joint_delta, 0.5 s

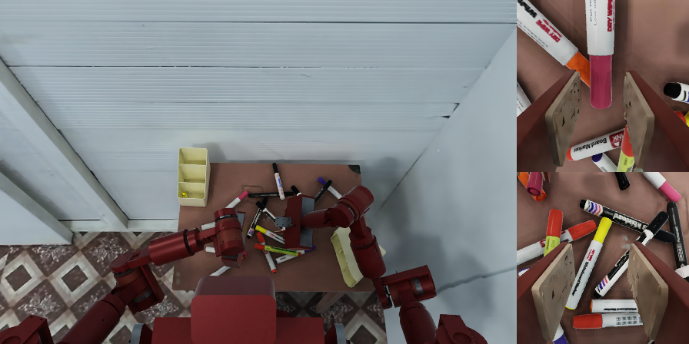R joints 142 -85 -112 -93 45 107 -47, 393 -101 117, 20 46 -87, 98 -8 18, 30. L joints 31 108 -22 -73 -47 102 -159, 341 16 47, -2 -10 -99, 99 -16 -1, 23. Camera -1 -21 1282, 44 -1 -90, 0 -100 1

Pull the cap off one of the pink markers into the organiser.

R500500500500500500500501 L518504504522521482516495
